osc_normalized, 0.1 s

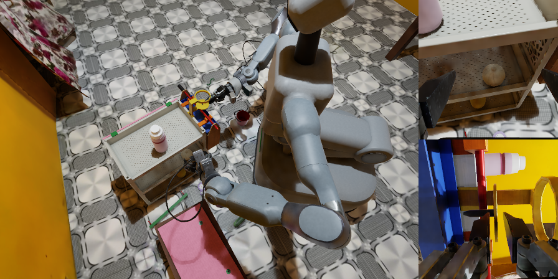R 357 -22 445, 68 74 -1, 1 1 100, 15. L 365 250 398, 50 -67 -56, -80 -60 0, 87. Camera 208 707 1366, 9 -49 -87, -98 -18 0

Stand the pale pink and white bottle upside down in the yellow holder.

[-0.003, -0.002, 0.001, 0.000, 0.000, 0.000, 0.68, 0.000, 0.000, 0.000, 0.000, 0.000, 0.000, -0.73]
